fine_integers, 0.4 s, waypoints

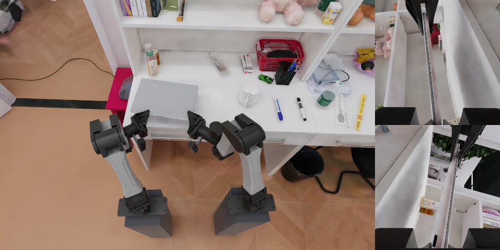R 406 13 93, 63 77 -9, -13 22 97, 16. L 418 220 96, 58 -81 -9, 5 14 -99, 13. Camera -170 47 959, 51 -2 -86, -3 -100 0
40554,1309,9343,4289,19108,15939,1609,41800,22008,9582,-4922,19513,-17147,1251

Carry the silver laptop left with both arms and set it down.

40520,1071,4909,4891,20218,15245,0,42037,21483,5374,-6802,20195,-17612,0
